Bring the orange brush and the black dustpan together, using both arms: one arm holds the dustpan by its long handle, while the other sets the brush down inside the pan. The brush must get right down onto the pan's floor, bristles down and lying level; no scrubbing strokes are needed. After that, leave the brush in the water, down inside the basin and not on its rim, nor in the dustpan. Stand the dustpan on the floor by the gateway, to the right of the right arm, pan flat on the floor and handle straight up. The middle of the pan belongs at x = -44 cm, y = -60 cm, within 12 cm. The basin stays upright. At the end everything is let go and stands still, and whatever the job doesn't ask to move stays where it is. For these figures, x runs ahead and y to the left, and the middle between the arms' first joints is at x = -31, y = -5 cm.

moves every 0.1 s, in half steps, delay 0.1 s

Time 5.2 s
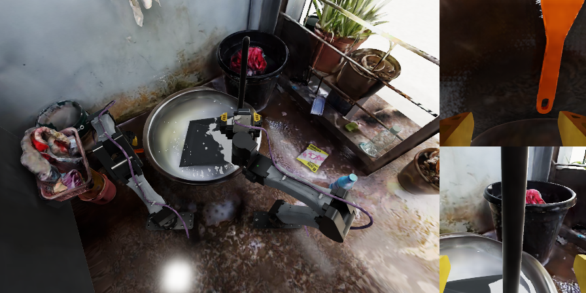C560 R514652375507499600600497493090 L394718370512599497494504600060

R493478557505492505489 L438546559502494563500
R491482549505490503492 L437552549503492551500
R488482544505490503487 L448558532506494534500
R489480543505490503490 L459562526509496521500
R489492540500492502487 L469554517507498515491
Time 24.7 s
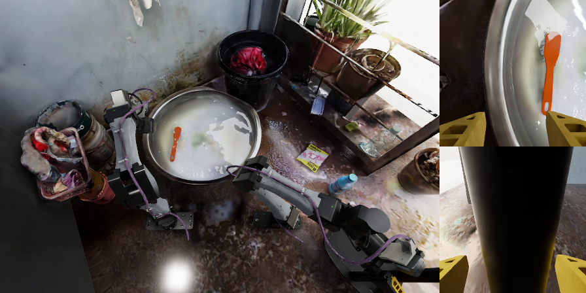C560 R616655243560502420420499440064 L417684381498589546600501501043

R498480502497500495500
R479472517497502497510
R462466531498506498510
R444460550498506500517
R427458556500510502513
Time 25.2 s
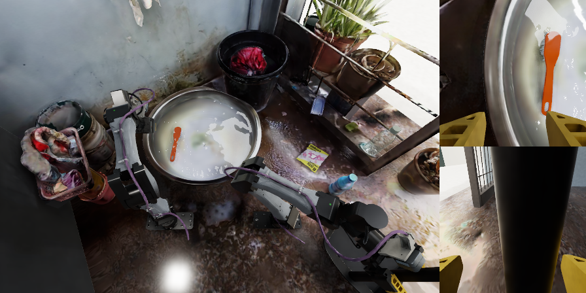C560 R615650248564498423423502436079 L417684381498589546600501501043

R432480544501510506514
R446504533505510511508
R465524510506512517500
R477528499506512517500
R477518491503514514500
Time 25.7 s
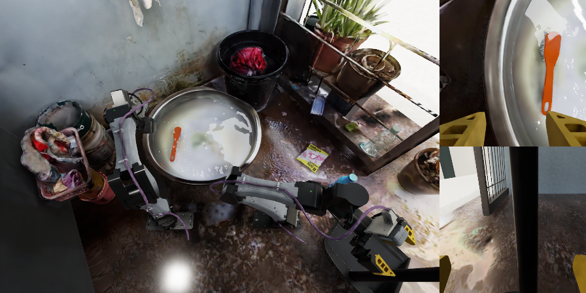C560 R608645257565496424425503434092 L417684381498589546600501501043

R477512491502512510500
R479508490502510508500
R480506492502510508500
R485506495501508506500
R489504496501506504500
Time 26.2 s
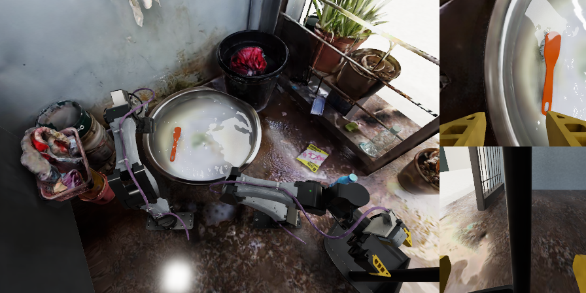C560 R606646256562498422422502438092 L417684381498589546600501501043

R493504497
hold
hold
hold
hold
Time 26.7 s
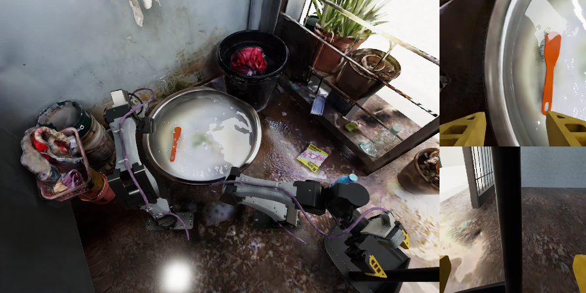C560 R605647256561500420420501439092 L417684381498589546600501501043

hold
hold
hold
hold
hold
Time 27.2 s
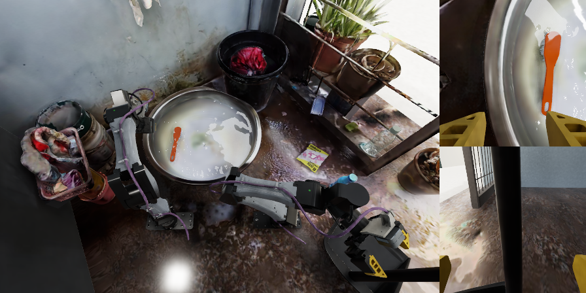C560 R605647256561499420420501439092 L417684381498589546600501501043

hold
hold
hold
hold
hold
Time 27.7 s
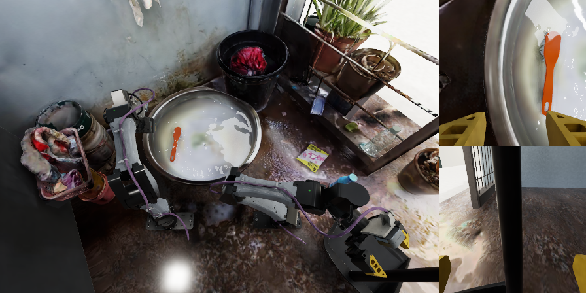C560 R605647256561499420420501439092 L417684381498589546600501501043

done
